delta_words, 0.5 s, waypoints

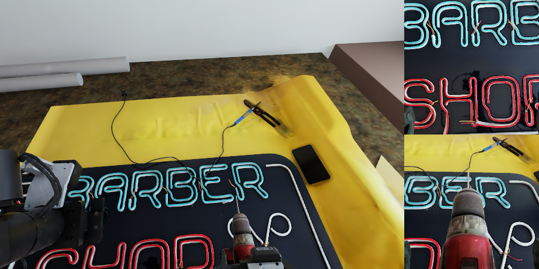R 95 468 83, 0 43 90, 100 -8 4, 98. L -238 395 137, -5 88 47, 100 2 8, 98. Camera 706, 0 76 65, 100 0 0

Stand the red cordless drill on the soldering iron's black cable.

R left 2 down 32 tipaway 5 ccw 1 tipleft 4
